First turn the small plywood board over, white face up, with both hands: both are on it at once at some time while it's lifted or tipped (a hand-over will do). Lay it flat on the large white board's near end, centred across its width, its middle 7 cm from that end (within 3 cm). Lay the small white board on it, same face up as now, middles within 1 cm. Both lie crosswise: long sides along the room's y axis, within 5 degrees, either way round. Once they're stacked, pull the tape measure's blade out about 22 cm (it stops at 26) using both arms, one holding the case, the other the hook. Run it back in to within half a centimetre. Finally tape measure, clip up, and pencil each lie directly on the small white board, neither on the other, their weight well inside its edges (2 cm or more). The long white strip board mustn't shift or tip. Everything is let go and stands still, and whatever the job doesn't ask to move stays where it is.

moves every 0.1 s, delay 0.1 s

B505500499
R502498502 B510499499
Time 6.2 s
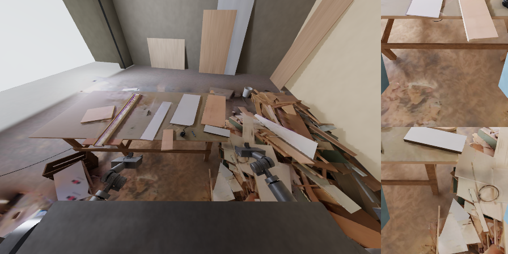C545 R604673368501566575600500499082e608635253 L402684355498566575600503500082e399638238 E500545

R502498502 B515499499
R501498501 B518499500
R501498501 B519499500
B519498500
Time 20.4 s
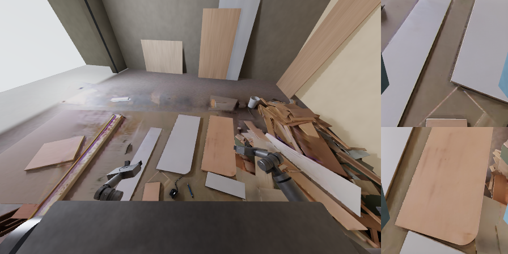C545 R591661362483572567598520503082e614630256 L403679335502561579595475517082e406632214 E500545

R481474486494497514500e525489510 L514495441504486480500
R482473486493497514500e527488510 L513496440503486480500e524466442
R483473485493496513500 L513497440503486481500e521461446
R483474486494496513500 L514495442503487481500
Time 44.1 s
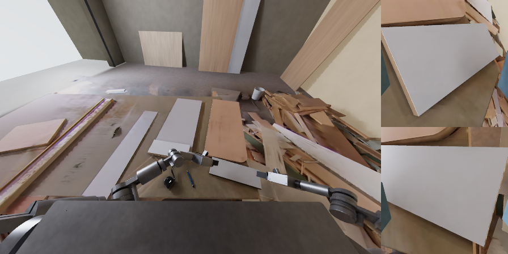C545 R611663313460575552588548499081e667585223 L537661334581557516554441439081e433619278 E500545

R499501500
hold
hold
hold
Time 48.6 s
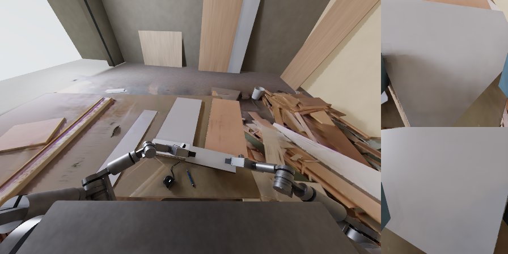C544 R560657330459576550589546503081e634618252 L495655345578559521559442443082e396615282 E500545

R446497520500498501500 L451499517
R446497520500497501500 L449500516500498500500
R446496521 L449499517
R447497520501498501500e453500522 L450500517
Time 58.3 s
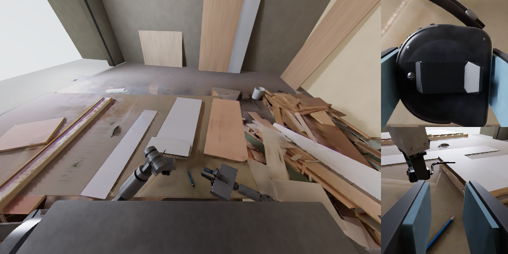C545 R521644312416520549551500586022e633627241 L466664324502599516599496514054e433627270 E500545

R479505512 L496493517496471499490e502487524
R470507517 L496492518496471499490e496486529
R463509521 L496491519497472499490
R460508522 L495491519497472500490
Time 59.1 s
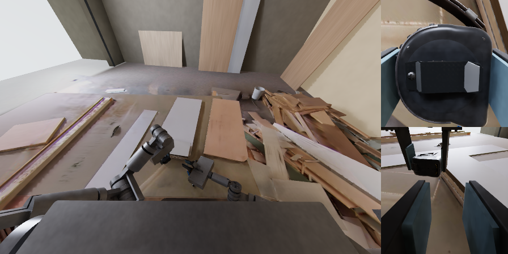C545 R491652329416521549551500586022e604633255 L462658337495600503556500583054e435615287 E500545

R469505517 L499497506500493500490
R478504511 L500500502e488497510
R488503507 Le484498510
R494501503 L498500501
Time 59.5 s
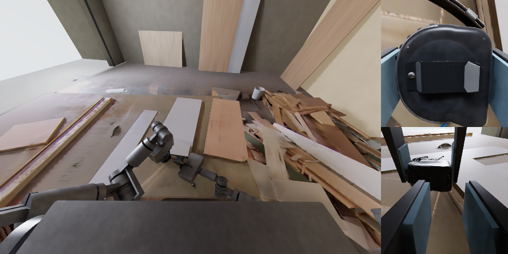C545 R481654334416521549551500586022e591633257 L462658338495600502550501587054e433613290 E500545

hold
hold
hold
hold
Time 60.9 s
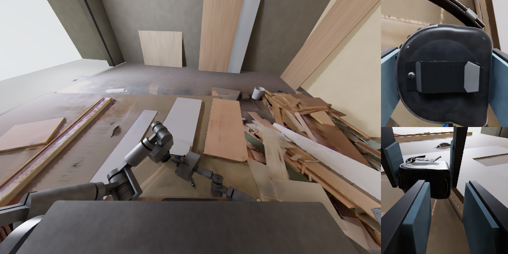C545 R476654337416521549551500586022e583631258 L463658338495600503550500587054e432613291 E500545

R488501506
R492501505
R496501503500500500484
R499500501500500500484
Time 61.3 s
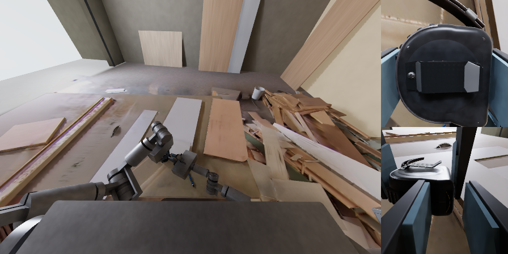C545 R472655339416521550551500586010e578630259 L462658338494600502550501587054e432613291 E500545

R500500500500500500490
R500500499500500501493
R500500499500500500493
R500500500500500500493
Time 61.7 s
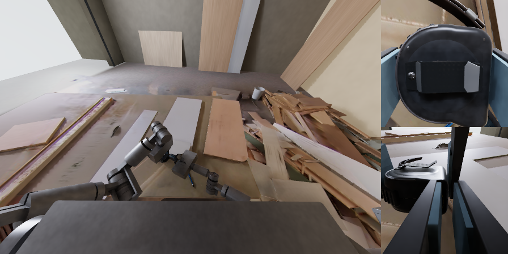C545 R473655339416521550551500586007e578630259 L462658338494600502550501586054e432613291 E500545

R503500498
R505499497
R514498492
R522496487
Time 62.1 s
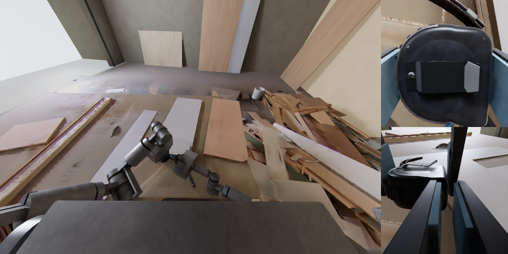C545 R476654338416520550551500586007e584631258 L462657338495600503550501586054e432613291 E500545

R531495481
R538493479
R540494478
R539494478
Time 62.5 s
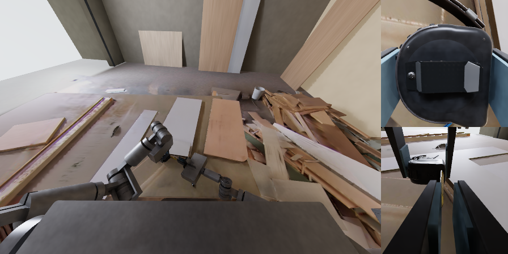C545 R491650330416520550551500586007e603633256 L462657338495600503551500586054e432613291 E500545

R539493478
R540493478
R539493478
R539493478
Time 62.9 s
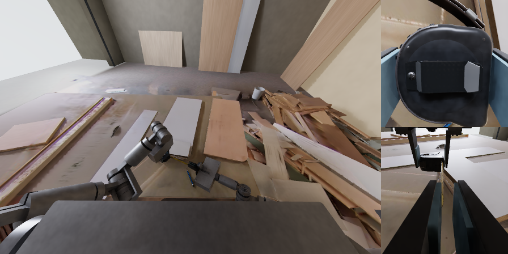C545 R507646320416520550551500586007e621631250 L462657338495600503551500586054e432613291 E500545

R534495480
R530495483
R521497488
R512499493
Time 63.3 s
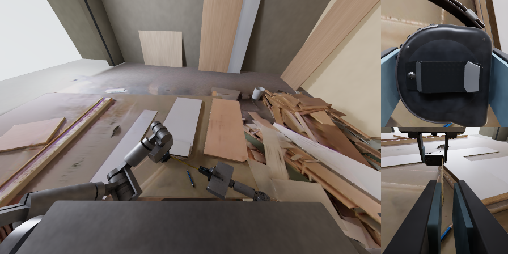C545 R519643313416520550551500586007e633628243 L462658338495600502551501586054e432613291 E500545

R505499497
R502500499
hold
hold
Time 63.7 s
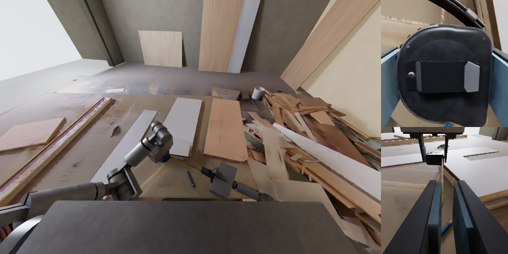C545 R521643312416520550551500586007e634627242 L462658338495600502551501586054e432613291 E500545

R495501502
R491502504
R482505510
R474507515
R466506519
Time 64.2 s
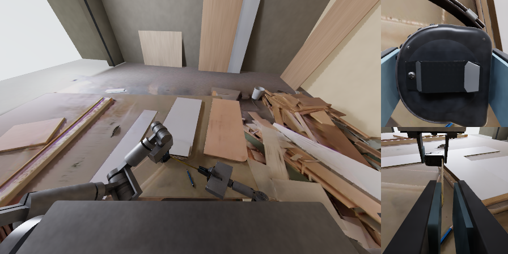C545 R513645316416520550551500586007e627629247 L462658338494600502551501586054e432613291 E500545

R462507521
R461507522
R461508522
R459507522
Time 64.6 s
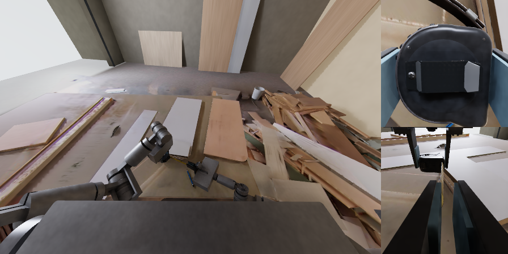C545 R497649326416520550551500586007e610632254 L462658338494600502550501586054e431613291 E500545

R461507522
R460508522
R461507522
R469505516
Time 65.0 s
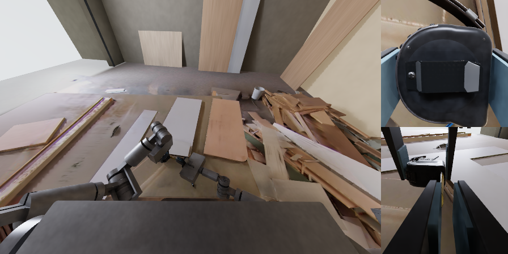C545 R480653335415520549551500586007e591632258 L462658338494600502550501587054e431613291 E500545

R478504511
R486503508
R491501505
R495501503
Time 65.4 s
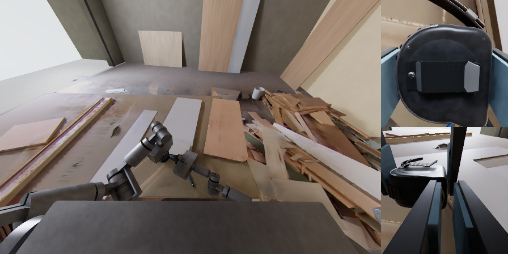C545 R473655339416520550551500586007e579630259 L462658338494600502550501587054e431613291 E500545

R497500502
hold
hold
hold
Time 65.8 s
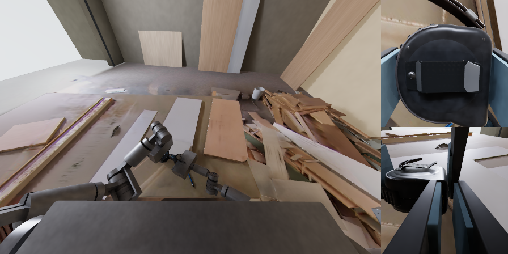C545 R473655340416520550551500586007e577630259 L462658338494600502550501587054e431613291 E500545

hold
R499501500
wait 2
R499501501
R498501501
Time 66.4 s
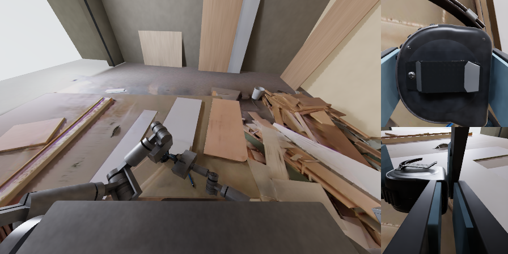C545 R472655340416520550551500586007e577630259 L461658338494600502550501587054e431613291 E500545

hold
hold
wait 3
R499500500500500500508
hold
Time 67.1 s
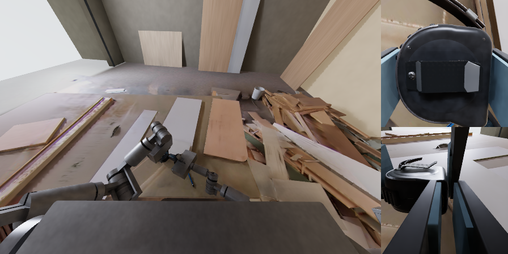C545 R472655340416520550551500586007e577630259 L461658339494600502549501587054e431613292 E500545

R500500500500500500514
R501501499500500500509 Le485496510
R511499494500500500507 L499501503e481494514
R520495488500500500505 L495500507
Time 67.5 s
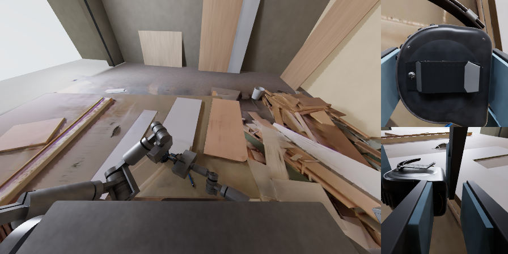C545 R473653338415519549550500586021e581630258 L462658339495600502550500587054e428611294 E500545

R527496483 L492501512501506501490
R533500481 L491501518502513502490
R530506481493507493505 L486501525504519503490e476486518
R528513483485514486505 L483501531505523503490e472484519
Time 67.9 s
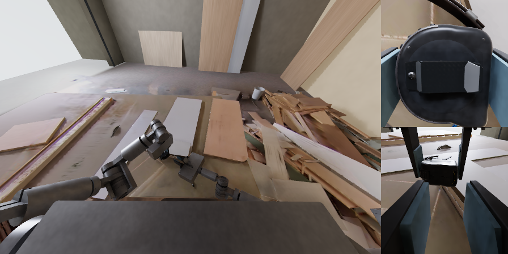C545 R487654331422530555559504581027e596631262 L459658348494600508569498572054e421607300 E500545

R523516480484514484506 L479501536506524505490
R522516484484516484505e488497509 L480501536506524504490
R518517482483517484507e471503495 L480501536505524504490
R517517481482518485505 L479501536505524505490
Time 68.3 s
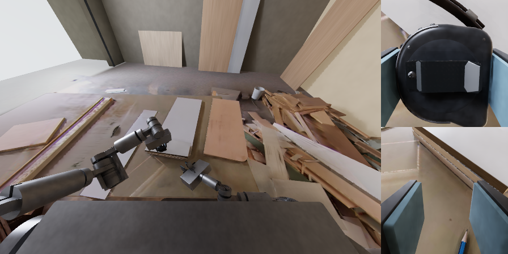C545 R496661324446559559576505564036e597628270 L451658362494598518589498545054e413601305 E500545

R514515482483516486506 L481504532505523504490
R514514483484515487505 L483506529505522504490
R509509487489511490500 L489514517502511502490e500505497
R506507490492508493500 L495521507e508511494
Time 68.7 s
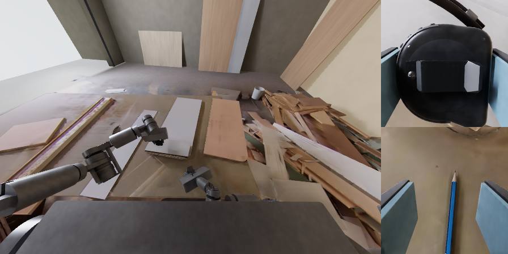C545 R503667317472580553589501546042e583627268 L444661375495596526598500518054e408598307 E500545

R503504494495505496500 L500518501
R500501498e497496508 L499511500
Re502496511 L499507500
L500505499
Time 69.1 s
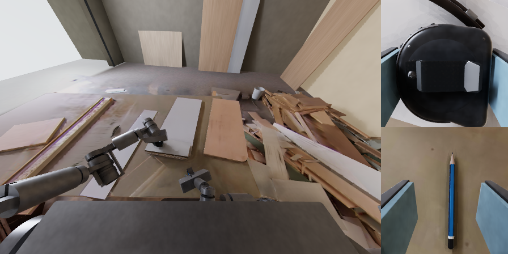C545 R504668315477583550591500541042e579626269 L444667374495597525598500518054e410600306 E500545

L500502500
hold
hold
hold
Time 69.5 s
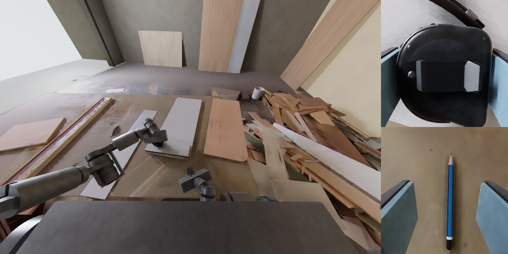C545 R504668315477583550591500541042e580626270 L444668374495597525598500518054e410601305 E500545

R500503503
R500506506500501500500
R500512509500502500500 L500500499500500500509
R499517511499502500500
R499518508500502500490e501497507 L499492500500500500528
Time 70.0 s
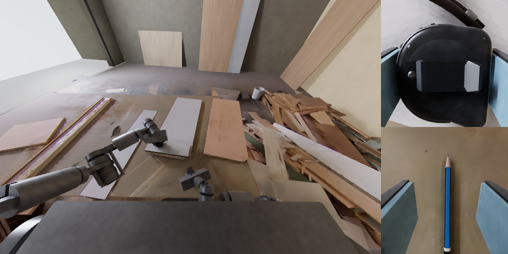C545 R504673319479584550592499540042e580625271 L444667374495597525598500518056e409600306 E500545

R500519504500501500490e503498506 L499484501500500500526
R500516501500499499489 L499474501501500500513
R501513500500500499492 L498467500
R501507500500500500495 L499469501
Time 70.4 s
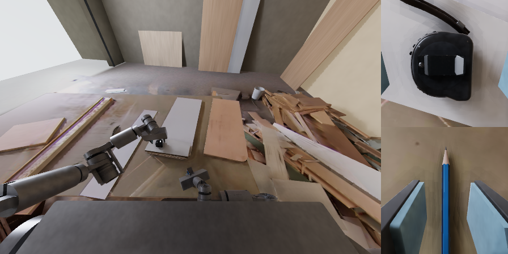C545 R503679320479584551592499539026e580625272 L444657374496597526599500517082e409598307 E500545

R501503500 L499473501e502492505
R500502500 L499481501
L500488501
Re501497507 L500495499
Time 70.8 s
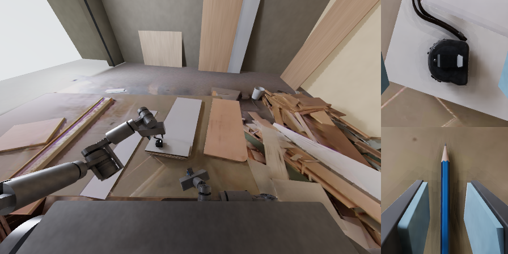C545 R503680320479584551592499539024e580625272 L443648375495596526598500518082e408595309 E500545

Re501497507 L500499500
hold
hold
hold
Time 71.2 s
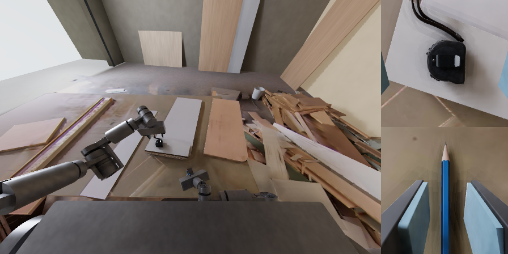C545 R503680320479584551592499539024e581624273 L443648375495596526598500518082e408595309 E500545

hold
R500502500
R501503500
R501504500
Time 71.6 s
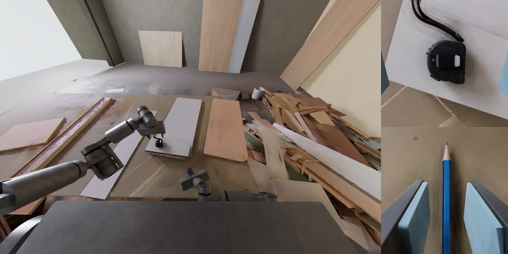C545 R503680320479584551592499539024e581624273 L443648375495596526598500518082e408595309 E500545

R500504500
R500503500
R500503500
R499504500e500497506
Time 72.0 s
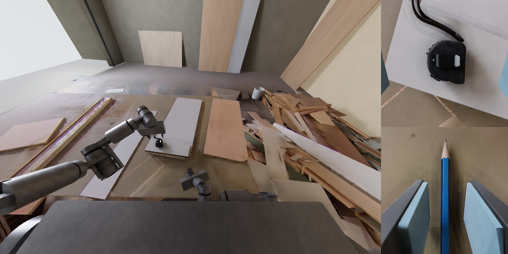C545 R503681320479584551592500539024e581624274 L443648375495596526598500518082e408595309 E500545

R500504500e501497507
R501503500
R500500500
hold
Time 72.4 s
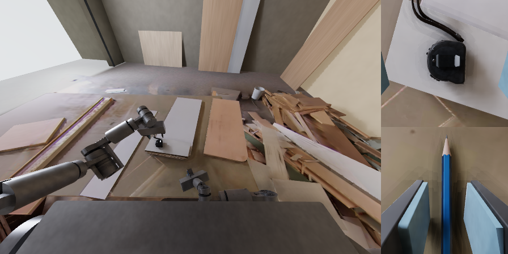C545 R503682320479584551592500539024e581623275 L443648375495596526598500518082e408595309 E500545

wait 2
R500501500500500500485
R500500500500500500485
R500500500500500500486
R500500500500500500490
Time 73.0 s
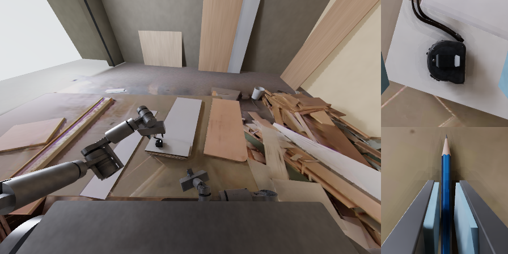C545 R503682320479584551592500539007e581623275 L443648375495596526598500518082e408595309 E500545

R500500500500500500494
R500501500500500500494
R500501500500500500494
hold
R500495501 L498499498
R500490503 L496498497
R500480507 L492495494
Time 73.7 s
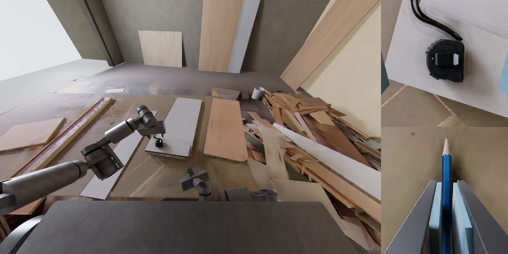C545 R504680320479584551592500539007e581622276 L443647374496596526599500517082e407595309 E500545

R499471510 L488492491
R495469520500498500494 L486490490
R490470528500495500494 L484488488
R484478541501491501494 L486491490
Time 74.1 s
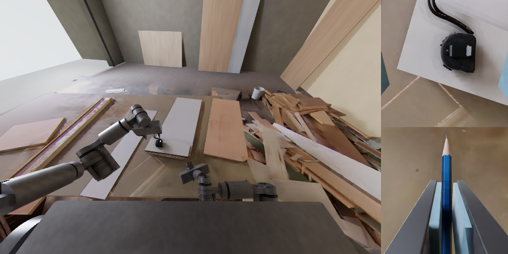C545 R502668328478584549591499542007e579616284 L437642369496596526599500517082e402596307 E500545

R480487549501487501494 L489494493
R478489553501486500505e490464532 L493496496
R479491555501486499500e483461528 L497498498
R480492554501486500500
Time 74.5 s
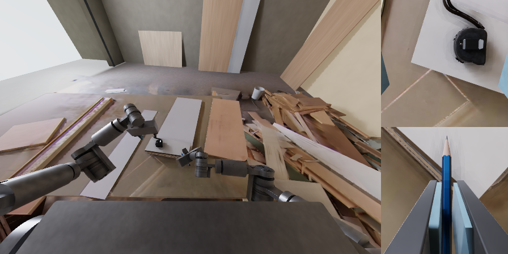C545 R492664350467584543579500561007e573603294 L434640367496596526599500517082e398597307 E500545

R481492554501487500500
R487504536500492500500
R493513522
R500513515
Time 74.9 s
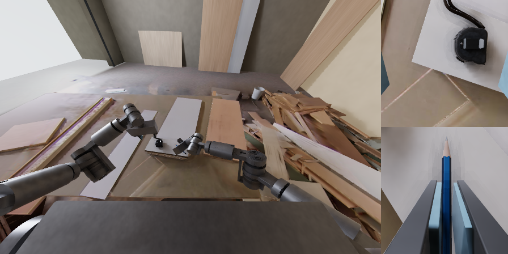C545 R485665364459584537570503571007e562590299 L434640367496597526598500517082e398598307 E500545

R501511510 L501502501
R500508504
R500503502
R499501501500500499514 L500493500
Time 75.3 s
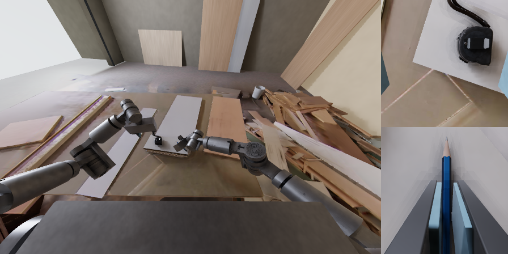C545 R483660366461584539571501570007e557580300 L430634367495597526599500517082e395593308 E500545

R499501501500500500508 L500493500
R501497500500500500515 L500496499
R502493499500500499513 L500498500
R504483496500500500505
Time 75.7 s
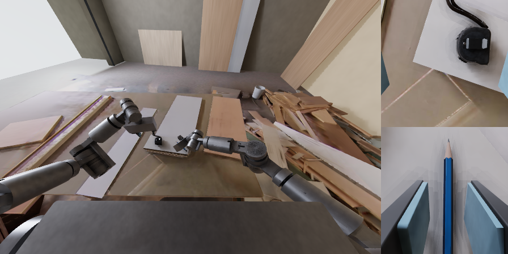C545 R483658366462584539571500571029e560579301 L431632367496596526599500517082e395593308 E500545

R506473494
R514468487500500501513
R519468480499500501513
R522474477499500501521
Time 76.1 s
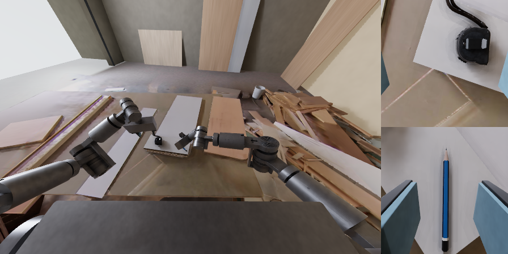C545 R489645360461584539571500571042e573580306 L431632367496596526599500517082e395593308 E500545

R524479475499500500517
R518487480499499500512e522516499
R510493488500500500507e511520495
R504501491
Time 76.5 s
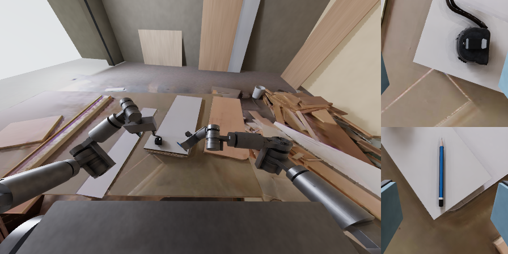C545 R497637353462583540571499570065e584583308 L431632367496596526599500517082e395593308 E500545

R500503496
R499503497
R499503497
R499503497
R500503498
R500502499
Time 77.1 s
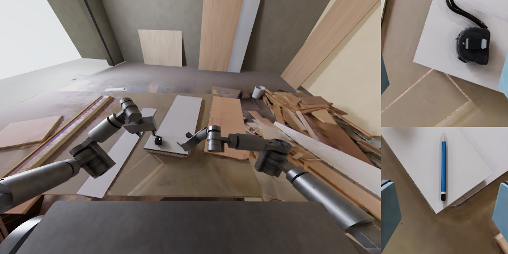C545 R497637352462584540571499570065e585585307 L431632367496596526599500517082e395593308 E500545

R499502499
hold
hold
hold
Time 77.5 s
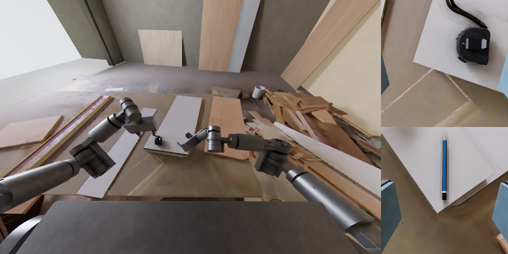C545 R497637352462584539571499570065e585584307 L431632367496596526599500517082e395593308 E500545

hold
hold
hold
hold
